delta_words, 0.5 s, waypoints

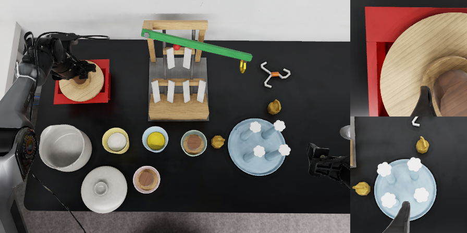R 316 531 84, 6 83 55, 99 0 -11, 82. L -294 754 356, -1 98 18, 100 0 4, 50. Camera 859, 0 96 28, 100 0 0

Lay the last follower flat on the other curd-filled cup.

R right 0 tipaway 0 open 1 L down 3 open 1
